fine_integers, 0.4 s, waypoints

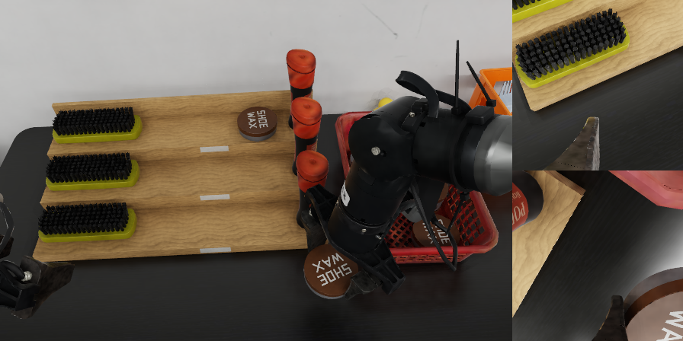R 261 -51 85, -1 16 -99, -85 -53 -8, 65. L 243 290 164, 56 -28 -78, -44 -90 1, 82. Camera 0 34 569, 66 2 -75, -3 -100 -4
26113,-5090,8509,-26294,14501,1297,6537,24301,29045,16352,27524,-6279,9735,8177

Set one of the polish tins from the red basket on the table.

26710,-2708,5888,-26049,15642,1908,5460,24289,29042,16331,27525,-6277,9727,8246
